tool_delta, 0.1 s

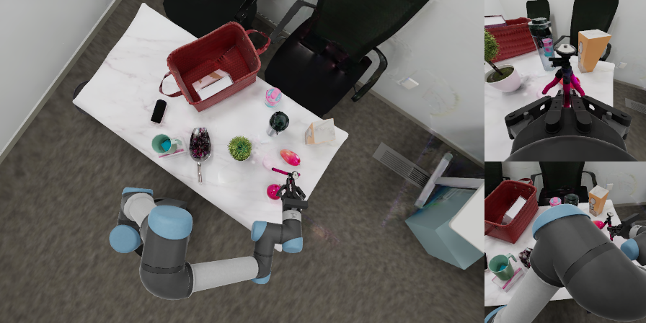R 222 1034 -46, 10 57 81, 99 1 -13, 9. Camera 1154, 1 100 4, 100 -1 0

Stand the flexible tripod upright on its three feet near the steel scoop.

R527461466517500487491
